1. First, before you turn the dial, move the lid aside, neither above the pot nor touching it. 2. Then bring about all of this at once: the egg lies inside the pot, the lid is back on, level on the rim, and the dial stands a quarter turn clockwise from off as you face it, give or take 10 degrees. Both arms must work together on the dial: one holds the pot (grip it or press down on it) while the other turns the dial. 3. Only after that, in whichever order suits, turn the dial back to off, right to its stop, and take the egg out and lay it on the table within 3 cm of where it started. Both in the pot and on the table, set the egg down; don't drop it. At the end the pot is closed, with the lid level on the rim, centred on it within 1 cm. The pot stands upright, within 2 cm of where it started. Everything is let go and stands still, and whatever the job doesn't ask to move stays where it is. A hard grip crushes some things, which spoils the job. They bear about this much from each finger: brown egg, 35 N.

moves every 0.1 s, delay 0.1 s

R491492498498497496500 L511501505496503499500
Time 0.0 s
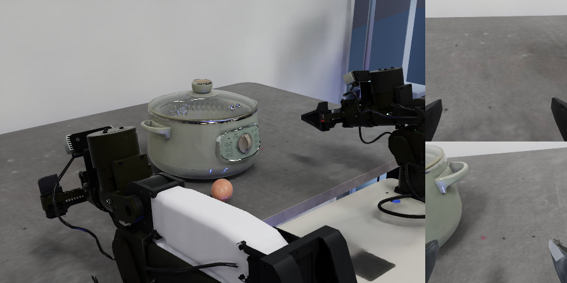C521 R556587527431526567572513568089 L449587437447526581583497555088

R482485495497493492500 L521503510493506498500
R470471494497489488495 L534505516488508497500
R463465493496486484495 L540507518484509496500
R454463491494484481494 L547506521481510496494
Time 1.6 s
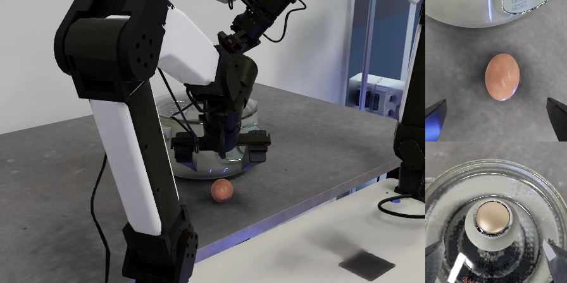C521 R503557518440577522535500594079 L504594464497582557600501505080

R499503499
R499502499
R499502499
R498502499
R499502500
R499502499
R498502499
R498502499
R498502499
R499502499
R499502500
R499502500
R499502500
R499502500
R499502500
R499502500
hold
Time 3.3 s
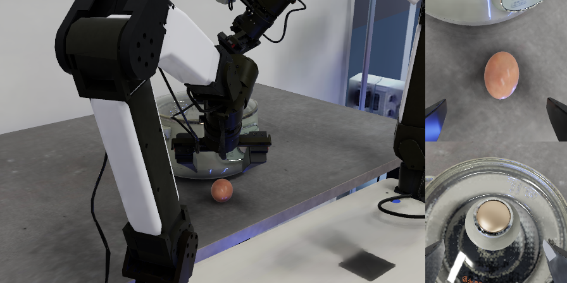C521 R503557518441578522534500594079 L504594464497583556600501505080

hold
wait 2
R495506501500500500495 L501507505500501500493
R491511503500500500495 L501514510500503500493
R485519506500500500493 L502524517501505500491
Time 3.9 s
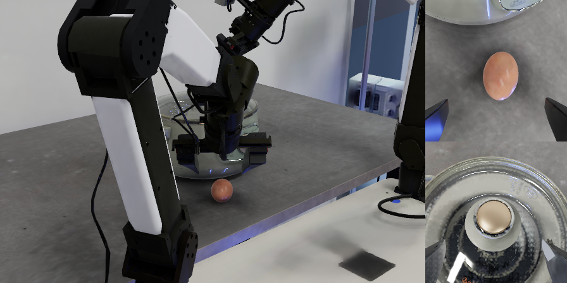C521 R502560518441578521534500594075 L504597465498583556600500504074

R481523507500500501495 L503530522501506500494
R481522507500500501494 L503527521501506500493
R483518506 L503522519502506500495
R487511504 L502515514502505500500
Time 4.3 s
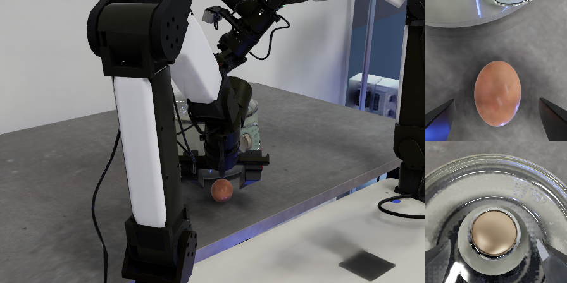C521 R495568520442578521534500594068 L505608472501583555600500497065

R491508503 L501511510501504500500
R495504502501500501460 L500506506501502500483
R497503501501500501460 L500503503501501500483
R498502500500500500460 L500501502501500500475
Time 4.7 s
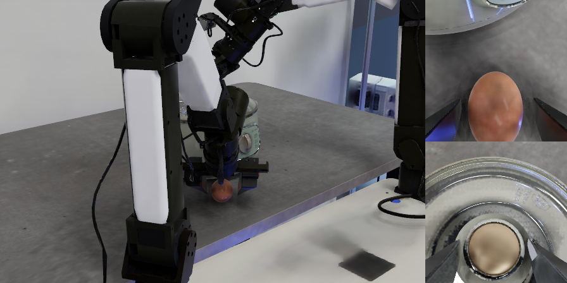C521 R493570521441578521534500594045 L506611475503583556600500494049

R498501501500500500460 L499502501500500500483
R498501501501500500460 L499502500500500501491
R499502501501501500460 L499502500500500501491
R497490502501501502490 L498491498500500501491
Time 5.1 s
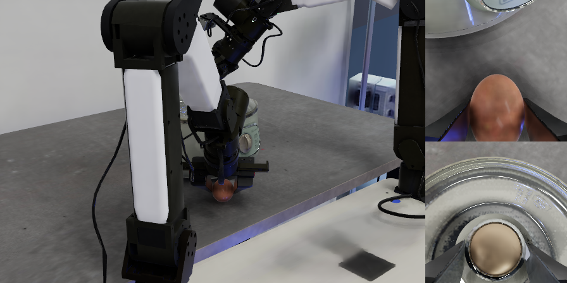C521 R493570521441578521533500594045 L506611475503583556600500494041

R495479502501500504490 L498480495
R497463506502501505490 L495463497499500500490
R499448510503503507490 L492454499498500501490
R514453527504509508490 L489446501496500501490
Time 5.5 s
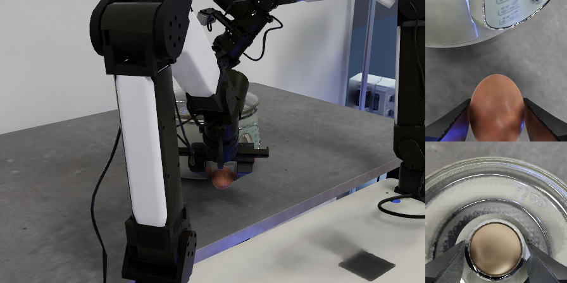C521 R494563522442579521535500594045 L505598475503583556600500495041

R531468541503515507490 L487443501494501501490
R544483550503519504490 L485447513493501501490
R545487551503519503490 L484453524493501502490
R542486548503518505490 L485467538493501502490
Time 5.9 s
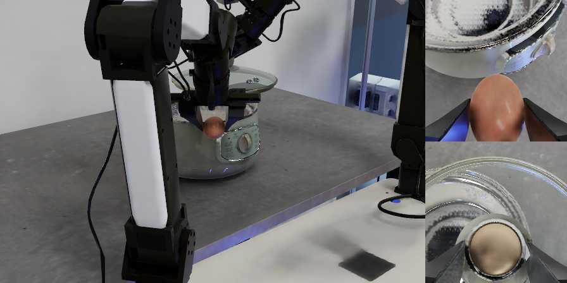C521 R510559539448579534554499584045 L500575482503586552600500495041

R540484547504517506490 L486477547494501501490
R540484548504517506490 L489488545495501501490
R540484548505517505490 L492494539496502501490
R542485549505517505490 L495498528497502500490
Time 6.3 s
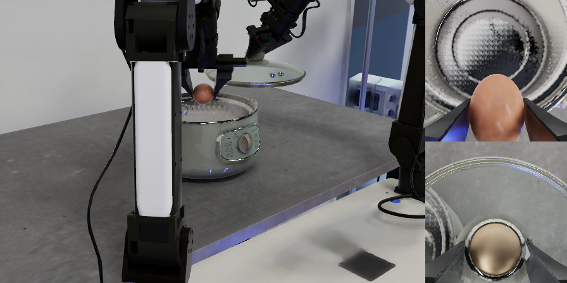C521 R528559556457579545572499569045 L496568500502588547600500495041

R542485548505517505490 L495499520
R536485543505514504490 L497500510
R528485538506512504490 L498501504
R517484528506508504490
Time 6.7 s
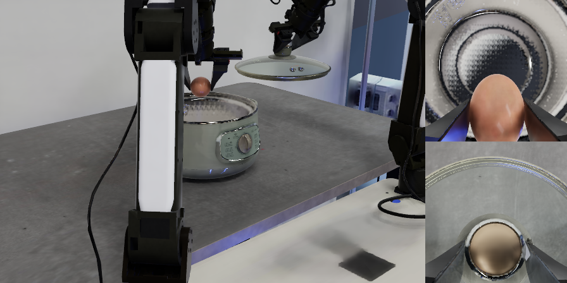C521 R545559571468579552585499553045 L495568505503589546600500494041

R510483523506505504490
R502482515506502504490
R498484509506501504490
R495485506506500504490
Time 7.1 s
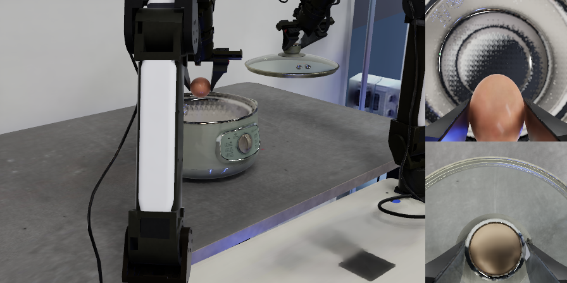C521 R549559575470579554587500548045 L494568505503589545600500494041

R495485506506500504490
R495484506506500504490
R495484507506500504490
R495484507507500503490
R496484507507500503490
R496484507507500504490 L501507506
R496484507506500504490 L501513511
R496483507506500504490 L501524520
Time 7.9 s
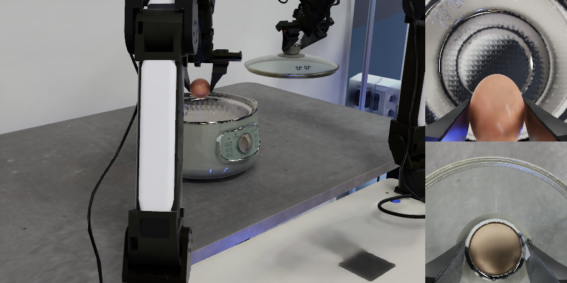C521 R548560575470579554587500549045 L494570507503589545600500494041

R496483507507500504490 L502531525
R496483507506500503490 L503539532
R496483507507500503490 L503541535
R496484507507500503490 L502539531
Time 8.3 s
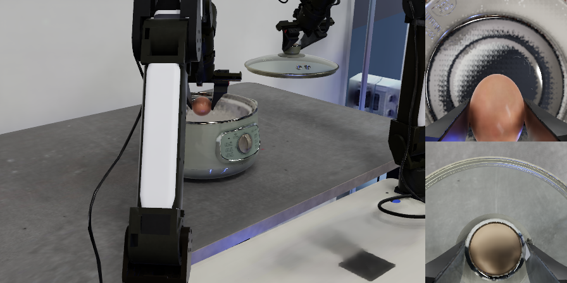C521 R548559575470579554587500549045 L495585518503590545600500494041

R496484507507500503490 L502535524
R496483507507500504490 L502528515
R496483507507500504490 L501524508
R496483507507500504490 L500517503
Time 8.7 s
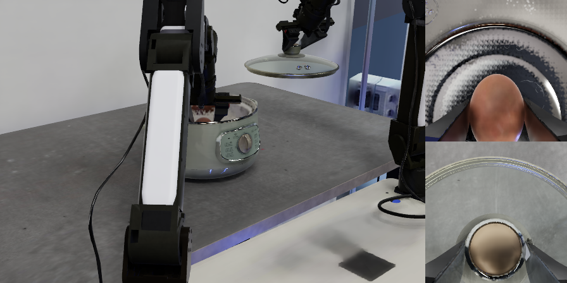C521 R548559575470579553587500549045 L495597524503589545600500494041

R496483507507500504490 L500513502
R496483507507500504490 L500507501
R495483508507500504490 L500505500
R495483508507500504490 L500506498499500501519
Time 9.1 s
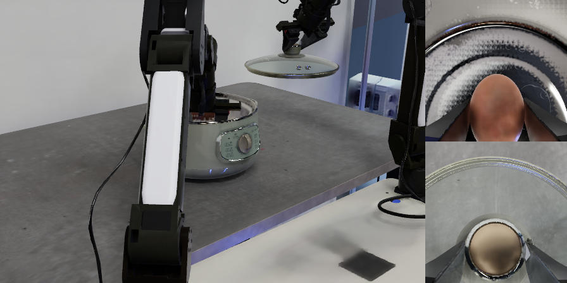C521 R548559576470578554587500549045 L495599525503589546600500494041

R496486506505500503490 L500506498499500501519
R497488504504500502490 L500505498498500500513
R497488504504500502490 L500504498
R498489504504500502490 L500498494
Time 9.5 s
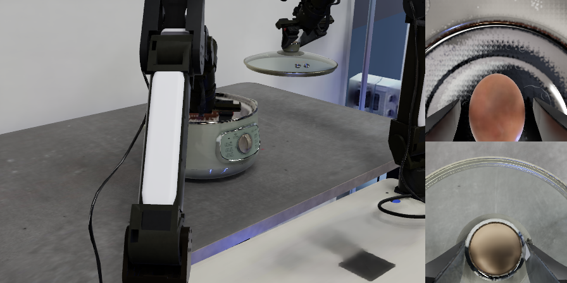C521 R548558576469577555587500549045 L495600525503589546600500494058

R498490504504500502490 L500491490
R497490504504500502490 L499477483
R497489504504500502490 L499467479
R498490504504500502490 L499457471
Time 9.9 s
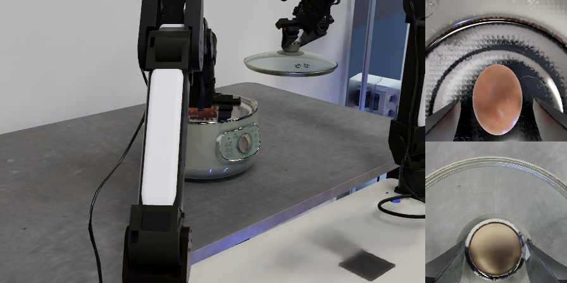C521 R548558576469577555587500549045 L495592521503589546600500494058

R498490504504500502490 L499453465
R490489496504497502490 L504452460501497501500
R482489489504495502490 L509455457505493502500
R470490477503490502490 L520473462512485505493
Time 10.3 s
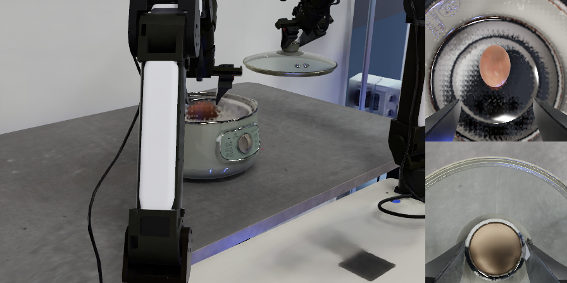C521 R545557574467577555586500552045 L496572508501587550600501496058

R464491471503488502490 L527487469519478507494
R459491464503486503490 L531500478523473508491
R456491461503485503490 L528503482525471507494
R454490460503485503490 L527510482527471507491
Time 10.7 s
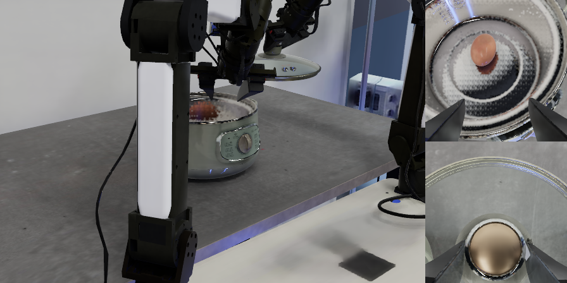C521 R531557559457577547574500567045 L510572497476571566597510524048

R454490461503485503490 L526515481527471507494
R455491461503485503490 L524524482525474506493
R455490461503485503490 L520529482523476506495
R454489461503485503490 L514527485519481504495
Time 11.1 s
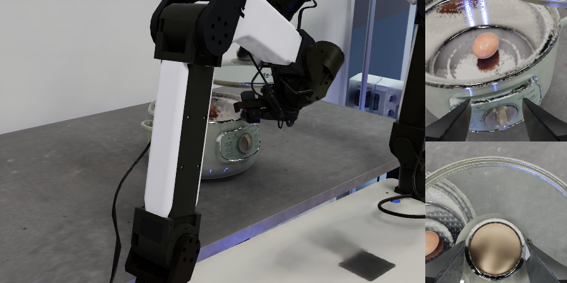C521 R514558542448577536557500582045 L522582491449547572584508554039

R453489461502485504490 L510523487515485504500
R456490464502486504490 L504514492511489503500
R460492467502488504490 L501510493508492503500
R467496475502491504490 L498502495505496502500
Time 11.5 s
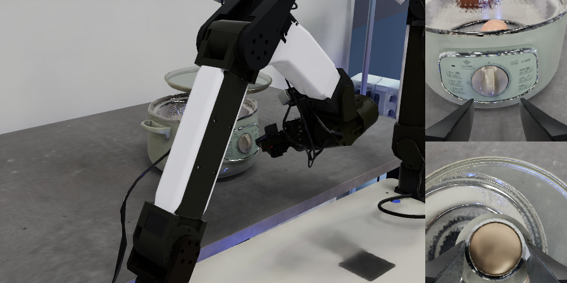C521 R499558526442577525540501592045 L526590488438536570575501566036

R473500482502493504490 L498499496503498502500
R483501493502497504490 L497497497501499503500
R489501499502499505490 L497497497501500503500
R493498502502500505490 L497498498500500503500
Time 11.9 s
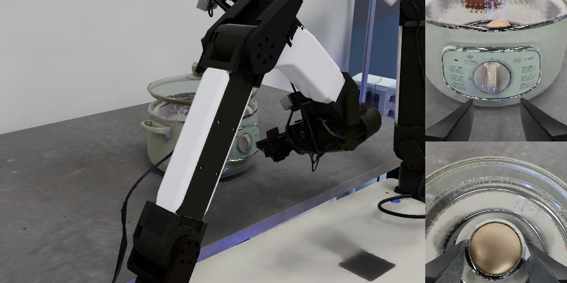C521 R493562520440577520534501594045 L526590488437535570574499567036

R494493503502500504490 L498498498500500503500
R494488503503500505490 L498497498500500503500
R494488503503500505490 L498498498500500503500
R494488503502501505490 L498498498500500503500
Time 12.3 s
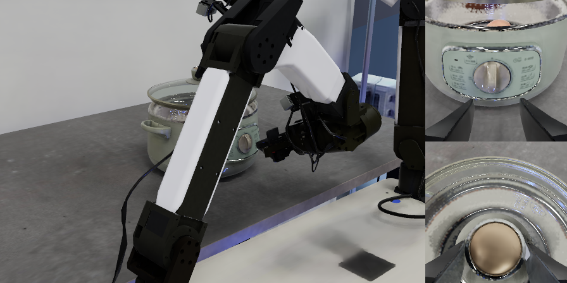C521 R493563520440577520533501594045 L526590488437535570574499567036

R495489503502501504490 L498498497500500503500
R495489502502501504490 L498498497500500503500
R495489502502500504490 L498498498500500503500
R495489502502500504490 L498498498501500503500
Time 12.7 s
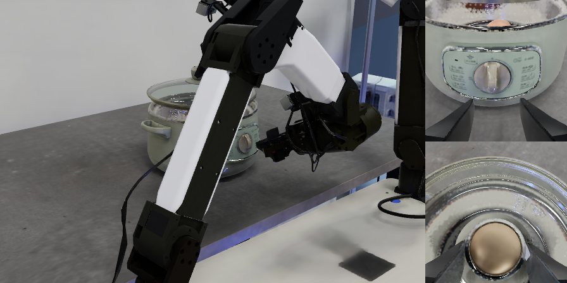C521 R493563521440577521533501594045 L526590488437535570574499567036

R495489502502500504490 L498498498501500503500
R495489502502501504490 L498498498500500503500
R495489502502501504490 L497498497500500504500
R495489502502500504490 L497498497500500503500
R495489502502500504490 L498498498501500503500
R495489502502500504490 L498498498500500503500
R495489502502501504490 L497498497500500503500
R495489502502501504490 L497498497500500503500
R495489502502500504490 L498498498500500503500
R495489502502500504490 L498498498501500503500
R495489502501500505490 L498498498500500503500
R495489503502501504490 L498498498500500503500
R495489503502501504490 L498498497500500503500
R495489502502501504490 L497499497500500503500
R495489502501500505490 L497499498500500503500
R495489502502500505490 L498499498500500503500
R496495502502501504490 L498498497500500503500
R496501502502501503490 L497498497500500503500
R496505501501501503490 L498498498500500503500
R496506501501500503490 L498498498500500503500
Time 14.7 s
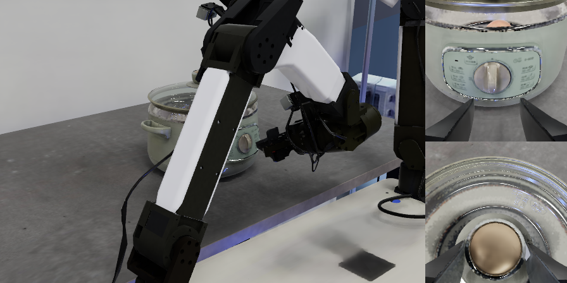C521 R494567520441578521533500594045 L526590488437535570574499567036

R495501502502500504490 L498498498
R494496503502501504490 L498499498501500503500
R495495503502501503490 L497499497500500503500
R497497501501501502490 L498499498
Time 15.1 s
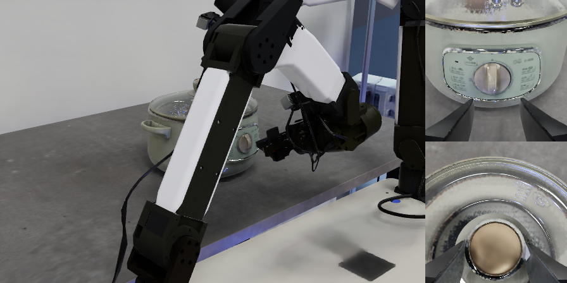C521 R494570521442579521534500594045 L526590488437534570574500567036

R498500500500500501490 L498499498
R500503500500500499490 L498499498
R501504500500500499522 L498499498
R502506499500500498522 L498499498
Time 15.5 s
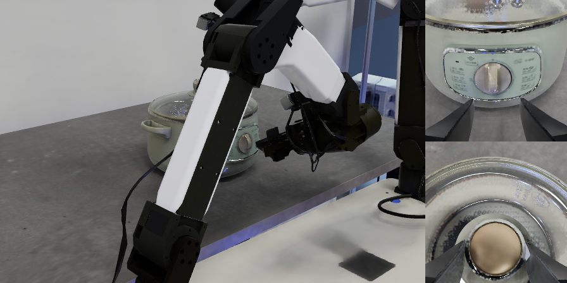C521 R494570521442579521534500594046 L526590488437534570574500567036

R501505499500500498518 L498499498
R503505498 L499499499
R509498496
R515490494499500497500
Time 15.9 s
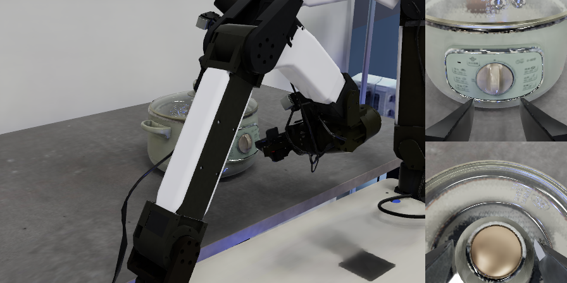C521 R494569521441578521534500594065 L525590488437533570574501567036

R529486498494503500500
R540487503489505503500
R551504516477511509494
R555519525468515513494
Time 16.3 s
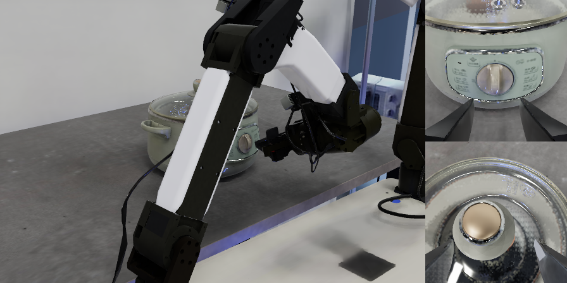C521 R507563524436575516540514591063 L525590487436533570574501567036

R550525527462517517491
R541521524462517520494
R532520520462517521492
R525521518462517521494
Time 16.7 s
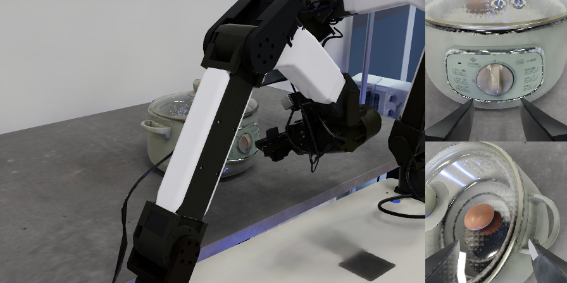C521 R525572536422562502551562560053 L525590487436533570574501567036

R516519514464515519493
R510517512466514517495
R506513508472512514495
R504512507477510512500
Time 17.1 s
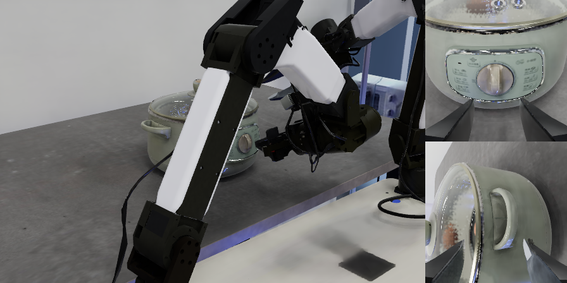C521 R531579542410543497542589518045 L525590487436533570574501567036

R502508504483507508500
R502506503487505506500
R501504500492503503500
R501504498495501501500
